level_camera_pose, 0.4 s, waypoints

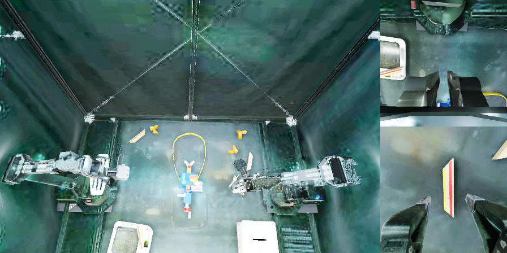R 270 1159 261, -10 97 24, 93 0 36, 43. L -315 954 229, 8 100 1, -1 -1 100, 10. Camera 1231, 2 90 44, 100 -2 0
R567790315490597524593500536043 L421739307508600501499499600010

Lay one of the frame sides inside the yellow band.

R568804317491597524593500536044
